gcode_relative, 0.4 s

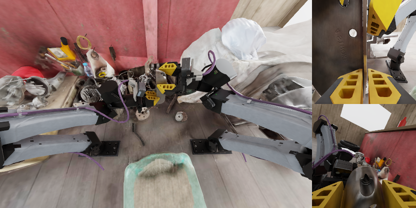R 184 -29 385, 6 98 17, 91 -13 40, 55. L 168 -13 287, 11 -99 1, -99 -11 -3, 4. Camera -81 -7 618, 54 0 -84, -2 -100 -1

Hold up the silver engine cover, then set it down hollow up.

T1 G91 G1 X-0.1 Y0.3 Z-0.5 A-0.1 B-0.4 C0.2 S85.6
T2 G91 G1 X-0.3 Y-0.4 Z-0.4 A0.0 B0.0 C0.1 S0.0
